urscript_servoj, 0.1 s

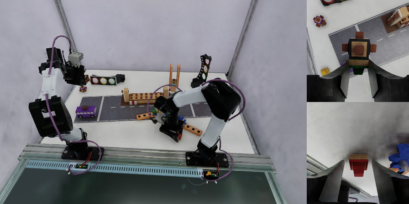R joints 50 86 44 -49 0 -16, 126 -171 14, -1 -2 -100, 92 -40 -1, 54. L joints 21 63 66 -47 28 24, 289 349 238, 76 -20 -62, -26 -97 0, 31. Camera -459 -83 819, 72 5 -69, 6 -100 -1
servoj([0.8735, 1.5023, 0.7665, -0.8530, 0.0035, -0.2838]) # right
rq_move(97) # right
servoj([0.3709, 1.0908, 1.1440, -0.8218, 0.4824, 0.4258]) # left
rq_move(165) # left

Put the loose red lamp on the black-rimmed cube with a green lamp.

servoj([0.8762, 1.5028, 0.7703, -0.8384, 0.0054, -0.2876]) # right
rq_move(100) # right
rq_move(255) # left
